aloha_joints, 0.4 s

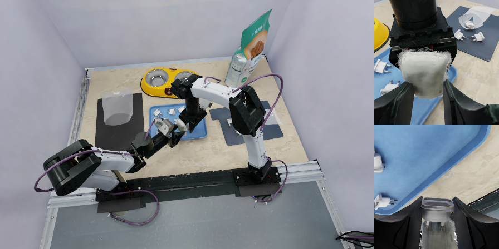R joints 43 118 97 -75 -4 89, 242 -23 83, -13 -3 -99, -73 -68 11, 39. L joints -55 76 11 64 -2 0, 211 15 136, 60 -80 -3, -80 -60 0, 34. Camera -190 12 889, 49 -3 -87, -10 -99 -2
[-0.958, 1.335, 0.193, 1.118, -0.028, 0.005, 0.40, 0.750, 2.057, 1.691, -1.311, -0.066, 1.553, 0.45]

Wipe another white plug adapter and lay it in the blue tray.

[-0.957, 1.333, 0.191, 1.136, -0.029, 0.006, 0.00, 0.753, 1.930, 1.671, -1.305, -0.066, 1.548, 0.00]
